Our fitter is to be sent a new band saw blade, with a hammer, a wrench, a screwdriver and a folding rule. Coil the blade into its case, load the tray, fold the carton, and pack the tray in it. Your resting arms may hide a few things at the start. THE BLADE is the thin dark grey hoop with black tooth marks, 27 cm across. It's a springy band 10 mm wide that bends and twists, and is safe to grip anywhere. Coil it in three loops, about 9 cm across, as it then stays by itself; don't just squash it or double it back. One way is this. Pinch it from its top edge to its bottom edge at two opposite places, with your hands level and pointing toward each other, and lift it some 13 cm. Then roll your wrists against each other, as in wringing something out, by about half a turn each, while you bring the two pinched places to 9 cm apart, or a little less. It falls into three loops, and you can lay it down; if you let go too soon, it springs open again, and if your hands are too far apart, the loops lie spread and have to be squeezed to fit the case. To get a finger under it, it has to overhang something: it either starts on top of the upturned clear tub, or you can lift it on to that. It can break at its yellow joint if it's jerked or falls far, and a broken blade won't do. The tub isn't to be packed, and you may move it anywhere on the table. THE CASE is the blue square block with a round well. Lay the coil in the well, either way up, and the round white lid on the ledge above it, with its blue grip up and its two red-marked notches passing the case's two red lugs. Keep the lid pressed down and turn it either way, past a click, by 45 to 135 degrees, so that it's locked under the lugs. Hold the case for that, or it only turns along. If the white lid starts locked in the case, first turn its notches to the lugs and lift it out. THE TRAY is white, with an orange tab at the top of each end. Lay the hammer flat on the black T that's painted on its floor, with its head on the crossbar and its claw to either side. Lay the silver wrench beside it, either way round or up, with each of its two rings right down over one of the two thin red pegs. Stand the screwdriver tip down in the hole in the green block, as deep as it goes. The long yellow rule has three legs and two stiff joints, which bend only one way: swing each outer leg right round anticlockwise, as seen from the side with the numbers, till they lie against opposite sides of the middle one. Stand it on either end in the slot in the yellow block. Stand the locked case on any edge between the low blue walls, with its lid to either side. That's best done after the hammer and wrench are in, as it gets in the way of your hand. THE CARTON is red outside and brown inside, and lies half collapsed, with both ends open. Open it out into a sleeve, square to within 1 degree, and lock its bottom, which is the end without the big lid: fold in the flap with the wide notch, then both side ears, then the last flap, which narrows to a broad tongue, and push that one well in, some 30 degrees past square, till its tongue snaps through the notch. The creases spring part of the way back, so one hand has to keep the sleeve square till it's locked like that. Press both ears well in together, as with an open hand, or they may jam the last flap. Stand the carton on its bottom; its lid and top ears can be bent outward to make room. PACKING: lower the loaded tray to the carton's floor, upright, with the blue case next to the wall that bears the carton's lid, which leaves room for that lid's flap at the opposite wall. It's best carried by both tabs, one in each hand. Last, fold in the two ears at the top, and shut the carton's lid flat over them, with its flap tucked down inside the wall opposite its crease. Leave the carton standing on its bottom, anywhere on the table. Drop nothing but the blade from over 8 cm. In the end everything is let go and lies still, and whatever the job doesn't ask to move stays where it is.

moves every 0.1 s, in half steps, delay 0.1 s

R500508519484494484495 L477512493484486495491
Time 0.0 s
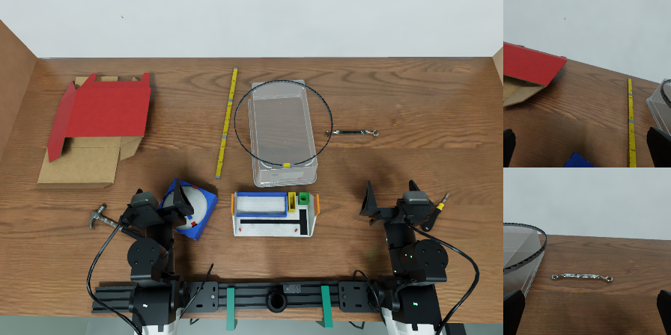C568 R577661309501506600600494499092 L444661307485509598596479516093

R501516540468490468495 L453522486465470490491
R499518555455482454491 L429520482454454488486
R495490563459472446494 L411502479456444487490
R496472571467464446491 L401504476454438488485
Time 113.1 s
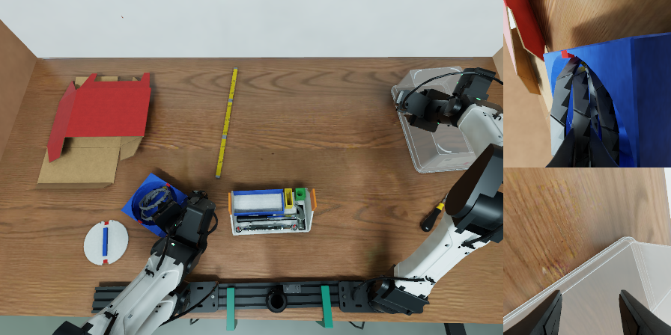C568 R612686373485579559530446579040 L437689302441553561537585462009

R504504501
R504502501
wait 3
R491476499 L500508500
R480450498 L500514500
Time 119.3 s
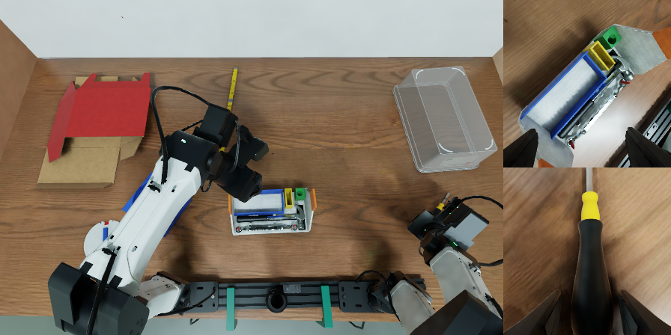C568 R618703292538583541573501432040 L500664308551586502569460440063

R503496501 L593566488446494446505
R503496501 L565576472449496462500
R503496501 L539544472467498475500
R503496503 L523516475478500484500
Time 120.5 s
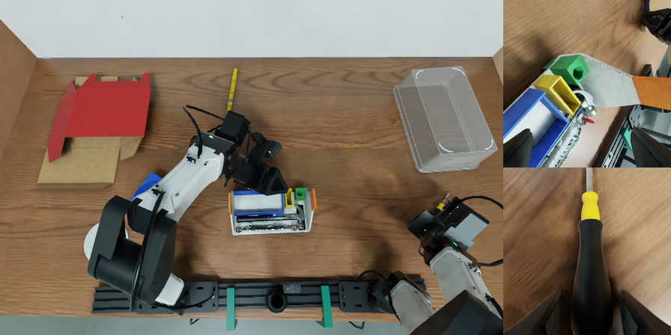C568 R618703292538583541573501432040 L515676309573566485556428459069

R503496501 L506504487494502496500
R503496503 L508504487494502496500
R501496504 L508504487494502496500
R501496504 L506504487494502496500
R503496501 L506504487494502496500
R503496501 L508504487494502496500
R503496503 L508504487494502496500
R501496504 L506504487494502496500
R501496504 L506504487494502496500
R503496501 L506504487494502496500
R503496501 L506504487494502496500
R503496501 L506504487494500496500
R501496504 L507504489495500497500
R501496504 L506502492
R501496504 L504500494
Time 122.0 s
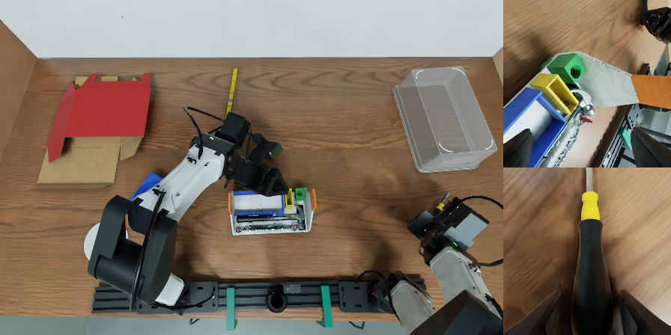C568 R618703292538583541573501432040 L515676308574565484555427459069

R503496501 L503500495
R503496501 L503500495
R501496504502498499460 L503500495
R501496504502498499460 L503502495
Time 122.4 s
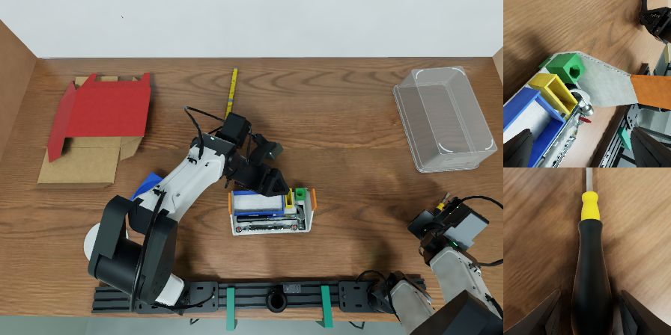C568 R618703292538583541573501432033 L515676308574565483555427460069

R501496504502498499476 L501502496
R501496504502498499476 L501500497
R501496504502498499476
R501468504
R501442502
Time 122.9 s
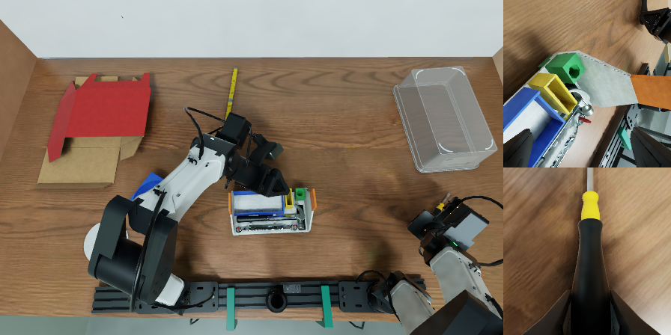C568 R618703292538583541573501432025 L516676308574565483555427460069

R497410509505500503490
R497386522511500503490
R461390534522502522490
R423400542529504543490
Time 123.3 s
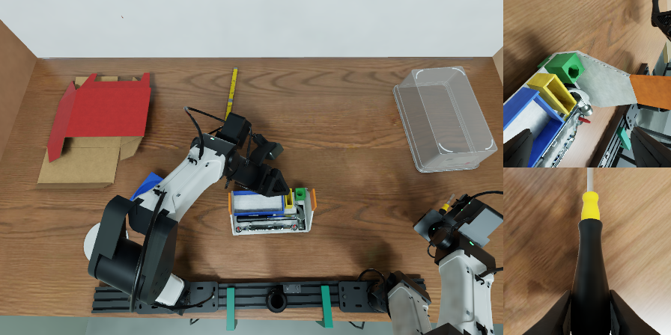C568 R615691290534586538572502431025 L516676308574565483555427460069

R391412547529506562490
R378414551528510573490
R370414552521514577490
R365414549512516582490
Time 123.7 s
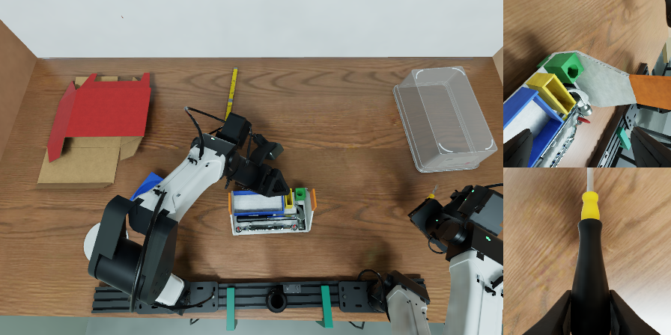C568 R599679294508589544567528431025 L516676308574565483555426460069

R361416546500520584490
R363418543490520585490
R361418540480522585490
R360418536469522584490
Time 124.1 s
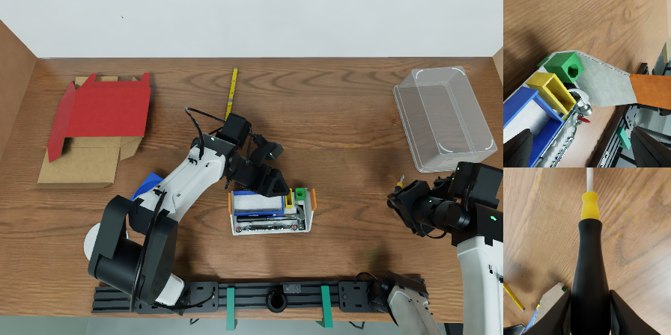C568 R578667300476588542548548426025 L516676308574565483555426460069

R359418532459524581490
R358418530450522578490
R359418526442522572490
R361416525433520566490
